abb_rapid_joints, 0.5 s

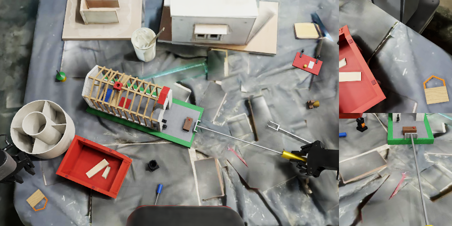R joints -1 77 -80 -77 -84 -89 92, 259 -322 50, 21 59 -78, 94 -34 0, 18. L joints 134 30 -22 93 54 65 -44, 211 361 98, -17 -16 -97, -61 79 -2, 28. Camera 108 2 853, 32 1 -95, 0 -100 -1
T_ROB_R: MoveAbsJ [-1.4,76.8,-79.8,-77.3,-84.4,-89.3,91.7], vmax, fine, tool0;
T_ROB_R: g_MoveTo 17.8;
T_ROB_L: MoveAbsJ [133.8,30.4,-22.2,92.5,54.0,65.3,-44.1], vmax, fine, tool0;
T_ROB_L: g_MoveTo 28.2;

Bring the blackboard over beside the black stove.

T_ROB_R: g_MoveTo 0.0;
T_ROB_L: MoveAbsJ [138.7,30.5,-21.4,87.1,51.3,65.3,-40.0], vmax, fine, tool0;
T_ROB_L: g_MoveTo 29.3;
